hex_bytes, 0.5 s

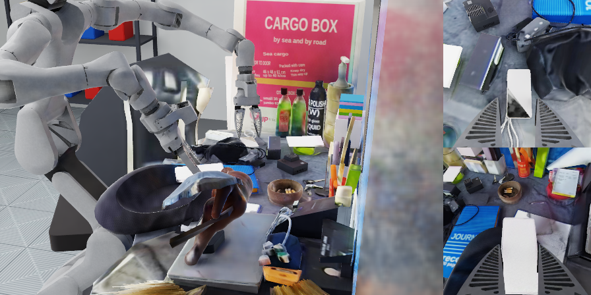R -71 682 1482, 50 84 19, 17 12 -98, 71. L 107 789 2038, 5 95 -30, -98 0 -18, 71. Camera 836, 0 38 92, 100 0 0

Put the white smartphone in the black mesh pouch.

5316AB72C8CF82C7BC74D7E9801843800800800686
